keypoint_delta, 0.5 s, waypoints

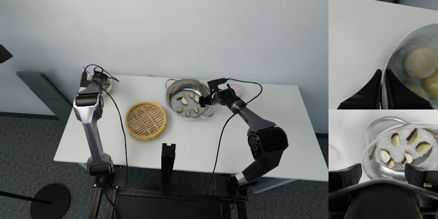R 243 837 561, -9 88 47, -97 3 -24, 78. L -390 926 669, -38 89 23, 7 -23 97, 6. Camera 981, 1 86 52, 100 -1 0

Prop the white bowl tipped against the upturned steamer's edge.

R637509570552502468514496540 L501485502498498503499497515
